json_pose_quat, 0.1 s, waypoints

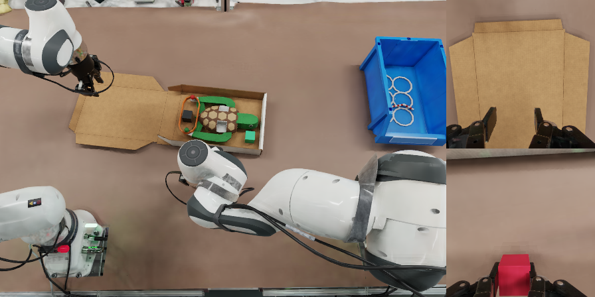R 140 95 46, 1 2 -100, -15 -99 -2, 35. L 462 452 172, 0 -1 -100, 99 -13 0, 49. Camera -96 21 1036, 36 0 -93, -1 -100 0
{"right": {"position": [0.140, 0.095, 0.046], "rotation": [0.010, -0.997, 0.073, -0.005], "gripper": 0.035}, "left": {"position": [0.462, 0.452, 0.172], "rotation": [0.002, 0.752, 0.660, -0.003], "gripper": 0.049}}

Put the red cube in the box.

{"right": {"position": [0.154, 0.079, 0.107], "rotation": [0.002, -0.997, 0.075, 0.001], "gripper": 0.000}, "left": {"position": [0.462, 0.453, 0.172], "rotation": [0.002, 0.752, 0.659, -0.002]}}
